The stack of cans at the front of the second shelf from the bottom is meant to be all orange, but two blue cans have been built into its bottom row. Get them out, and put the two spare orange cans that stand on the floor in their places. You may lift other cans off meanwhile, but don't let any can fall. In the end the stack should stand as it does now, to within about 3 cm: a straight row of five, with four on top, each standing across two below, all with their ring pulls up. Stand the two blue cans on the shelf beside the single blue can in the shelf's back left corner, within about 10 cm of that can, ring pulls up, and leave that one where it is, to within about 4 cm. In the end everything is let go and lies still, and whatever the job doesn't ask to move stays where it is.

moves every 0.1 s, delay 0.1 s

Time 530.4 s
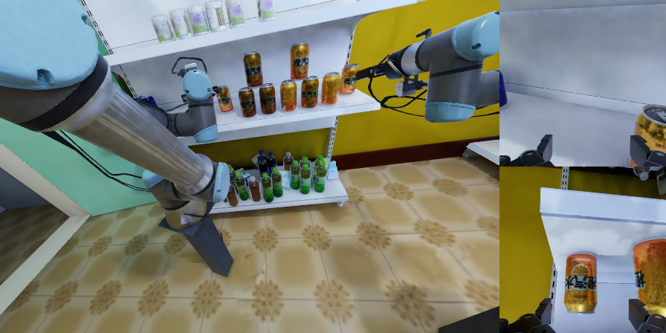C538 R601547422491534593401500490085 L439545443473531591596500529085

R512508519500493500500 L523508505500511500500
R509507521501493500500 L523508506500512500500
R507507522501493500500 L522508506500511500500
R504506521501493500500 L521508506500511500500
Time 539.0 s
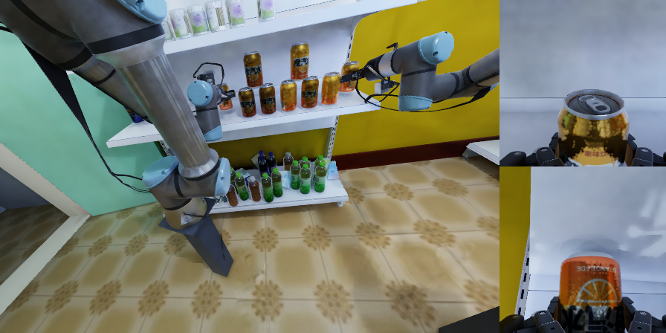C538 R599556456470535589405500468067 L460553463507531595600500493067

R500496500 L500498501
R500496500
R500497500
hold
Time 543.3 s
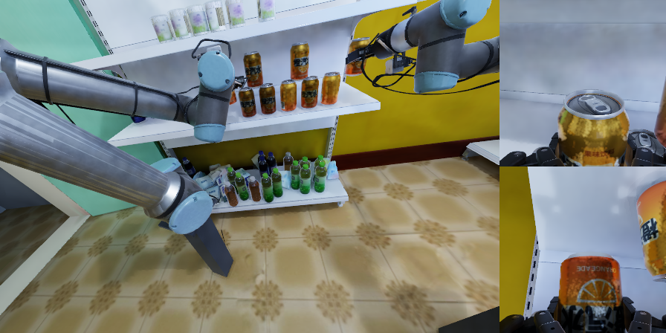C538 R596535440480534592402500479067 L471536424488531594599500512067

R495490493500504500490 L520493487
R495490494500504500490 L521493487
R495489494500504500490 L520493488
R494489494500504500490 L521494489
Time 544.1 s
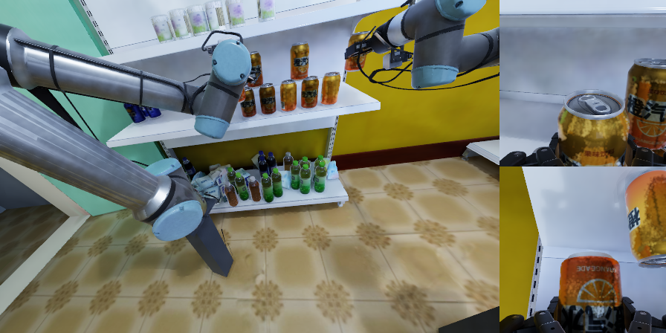C538 R594530437486534593401500485067 L481533419488531594599500512067

R491492496500504500490 L524494496
R490493496500504500490 L524495497500503500490
R489494496500503500490 L524495497
R488494496500503500490 L524495498500503500490
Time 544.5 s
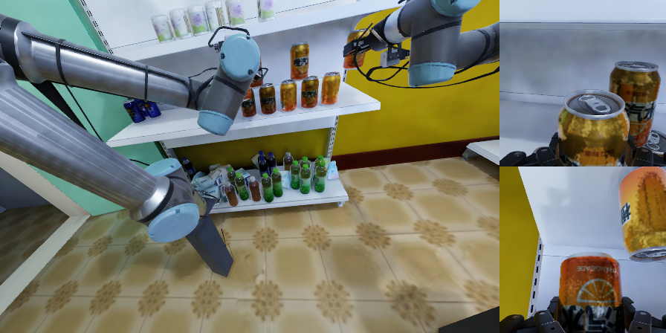C538 R591528436489534593401500488067 L486532417490531594599500511067

R488495497 L524495498
R488496497500503500490 L524495498500503500490
R488497498 L524495498
R487499499 L524495498500503500490
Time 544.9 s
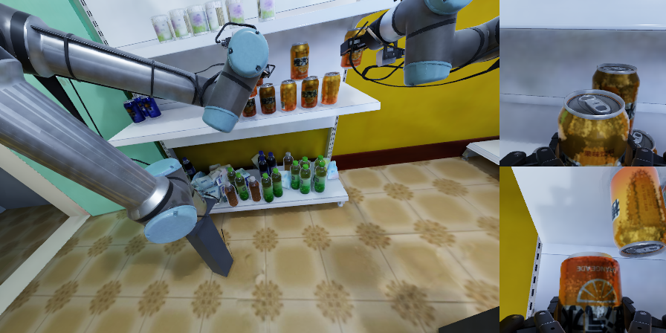C538 R589526435491534594400500490067 L492531417492531595600500508067

R487501499499502500490 L524495499
R487501500 L524495499500503500490
R487501500499502500490 L525495499
R486501500500503500490 L525495499500503500490
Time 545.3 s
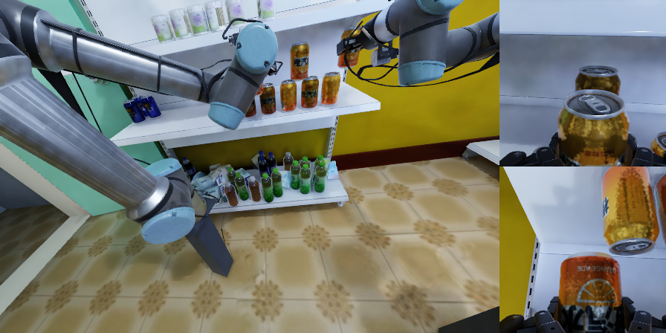C538 R585526434492534594400500492067 L498530417494531595600500506067

R487501500 L524495499
R487502500 L524495499500503500490
R487502500 L524495499
R486502500500502500490 L524495499500503500490
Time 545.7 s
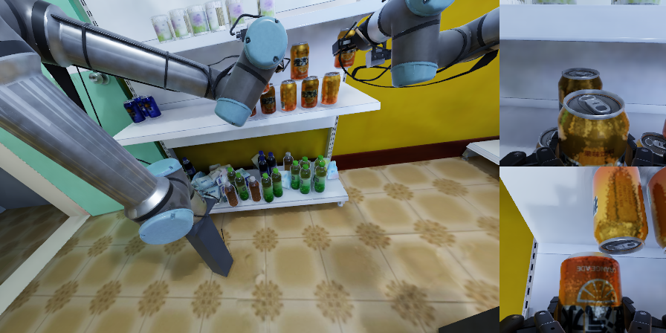C538 R582526434494534594400500494067 L504529416497531595600500504067

R486502500 L524495499500503500490
R486502500499502500490 L524495499500503500490
R486502500 L525494499500503500490
R486502500499502500490 L525494500500503500490
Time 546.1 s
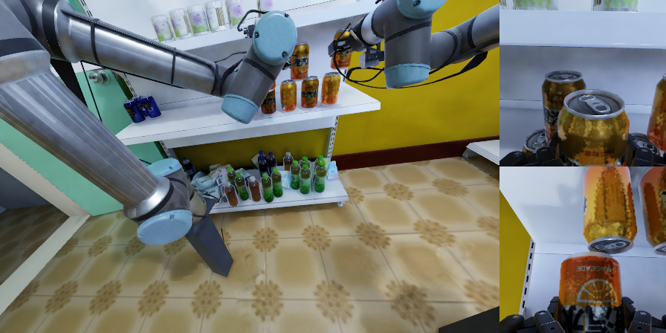C538 R579526434495534594400500495067 L510527416499531595600500501067

R487502500 L524495500
R487502500500502500490 L523495502500503501490
R487502500 L523495505
R487502500500502500490 L520496510
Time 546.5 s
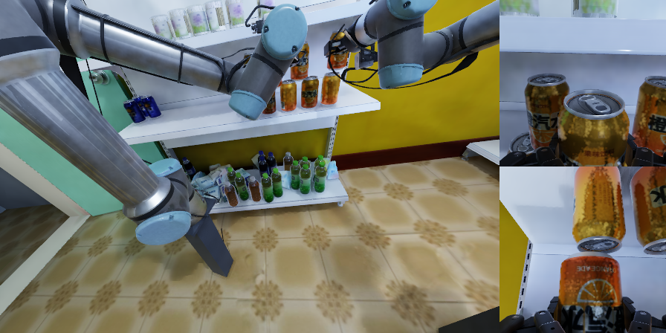C538 R576526434497534594400500496067 L515526416501531595600500499067

R486502500 L517497514500502500490
R486502500500503500490 L512498518
R486502500 L508498522
R486502500 L505499523
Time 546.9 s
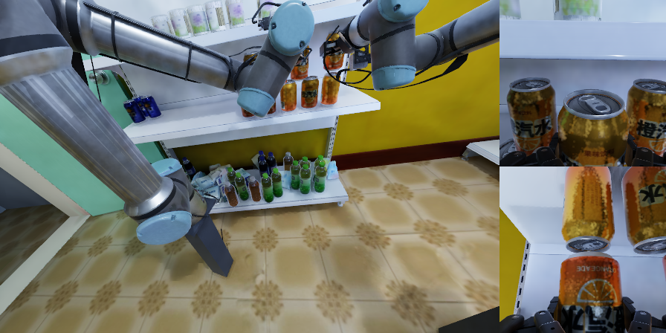C538 R572526434498534594400500498067 L520525419502531595600500498067

R487502500 L503499523
R488503500499502499490 L502499523
R489503500 L501499521
R490503500 L501500520
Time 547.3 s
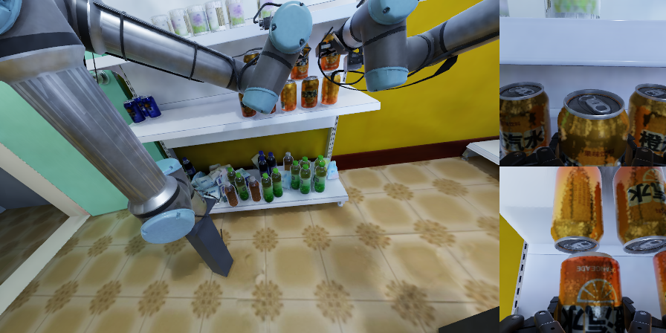C538 R569526434500534594400500500067 L521525424503531595600500497067

R490502500 L500500518
R491502500500501500490 L500500516
R492502501 L500500514
R493502501 L500499513
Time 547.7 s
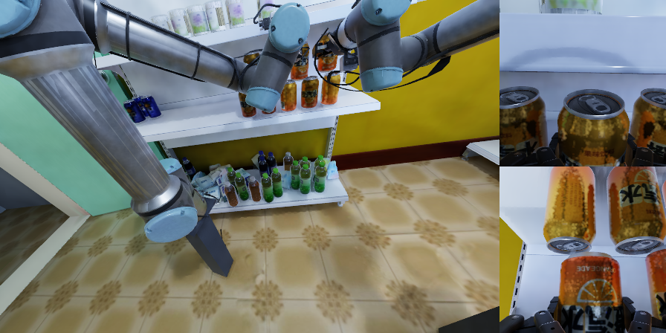C538 R567526433501534594400500501067 L521525429503531595600500497067

R495502501 L500499509
R496503501 L500499509
R497503500500501500490 L501500508
R497504500 L501500508
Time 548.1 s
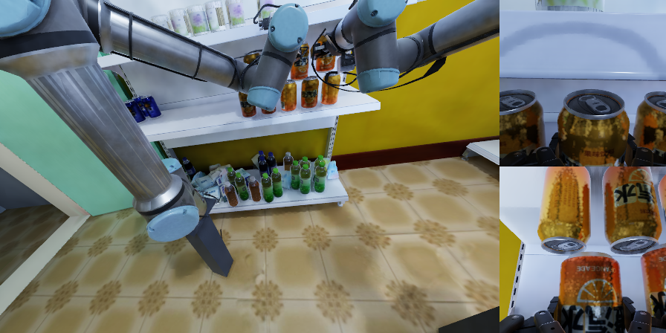C538 R566526433501534594400500501067 L521525431503531595600500497067

R497504500 L501500508
R497504501 L500500507
R498504501 L500500507
R498504501 L500500506
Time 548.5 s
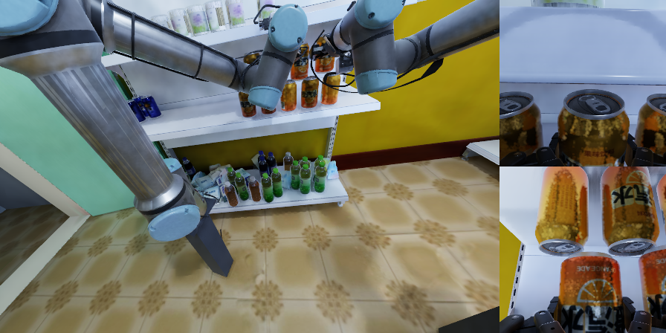C538 R565526433502534594400500502067 L521525433503531595600500497067

R499503501 L500500505
R499503500 L500501504
R499503500 L500501504
R499503500 L500502503
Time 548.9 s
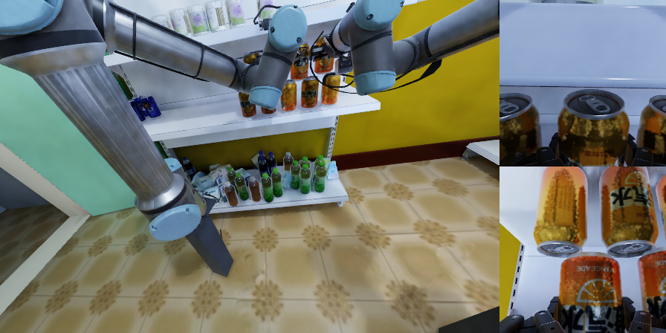C538 R564527433502534594400500502067 L521525434503531595600500497067

R499504500 L500503503
R499504500 L500503503
R499503500 L500503503
R499503500 L500504502
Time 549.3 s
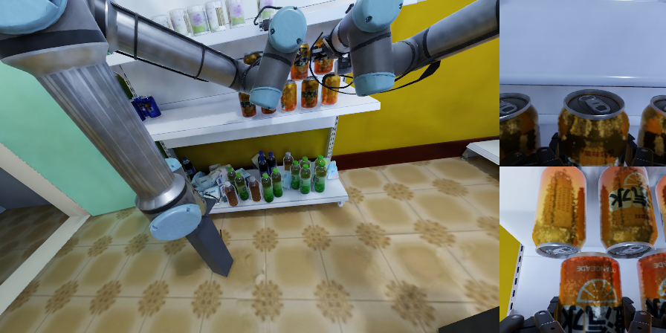C538 R564527433502534594400500502067 L521526435503531595600500497067

R499503500 L499504502
R499502500 L499505502
R499502500 L499505502
R499502500500501500490 L499504502
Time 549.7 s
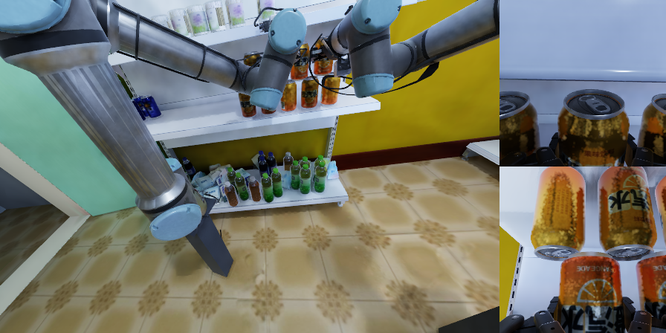C538 R564528433502534594400500502067 L521527435503531595600500497067

L500503502
L500502501
hold
hold
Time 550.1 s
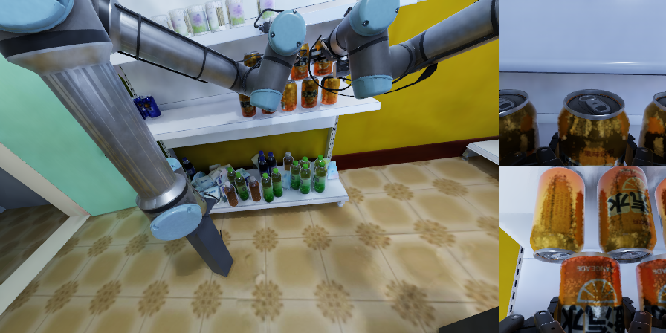C538 R564529433502534594400500502067 L521527436503531595600500497067

hold
hold
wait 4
R500500500499500500514 L500500500500500500514
R500500500500500500505 L500500500500500500505
